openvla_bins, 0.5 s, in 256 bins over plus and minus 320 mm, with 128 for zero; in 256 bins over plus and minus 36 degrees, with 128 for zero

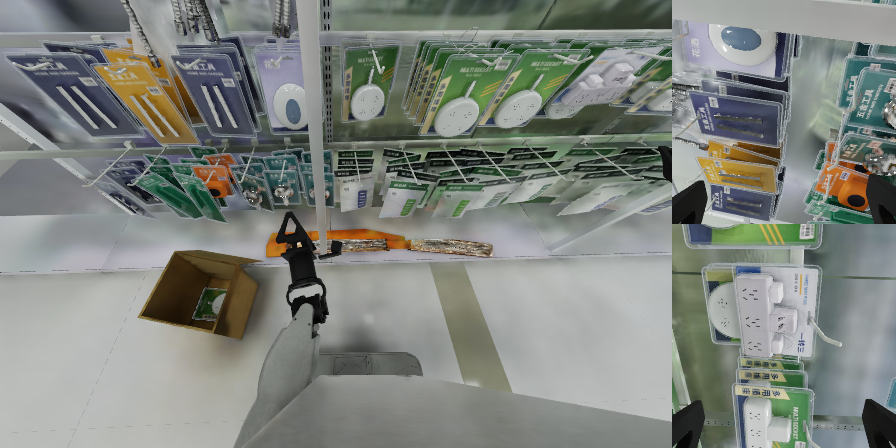R 674 -177 399, -5 -82 57, 0 -57 -82, 89. L -104 -1 541, -22 -90 38, 6 37 92, 89. Base. Camera 1164, 0 -54 -84

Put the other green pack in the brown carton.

128 128 128 128 128 128 253 164 108 128 180 131 172 255 128 128 128
